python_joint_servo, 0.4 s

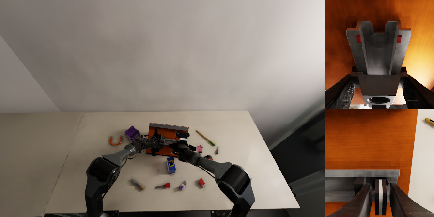R joints 43 107 -62 -56 35 91, 391 -109 94, 63 -9 -77, -14 -99 0, 23. L joints -26 114 -66 -87 19 -18, 412 18 91, 47 -58 -67, 76 -13 64, 58. Camera -52 34 926, 67 -2 -74, -1 -100 2
right.servo_j([0.743, 1.875, -1.090, -0.969, 0.606, 1.582])
right.gripper.move(0.023)
left.servo_j([-0.459, 1.991, -1.144, -1.511, 0.329, -0.317])
left.gripper.move(0.058)

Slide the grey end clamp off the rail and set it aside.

right.gripper.move(0.024)
left.servo_j([-0.411, 1.976, -1.117, -1.525, 0.362, -0.279])
left.gripper.move(0.056)
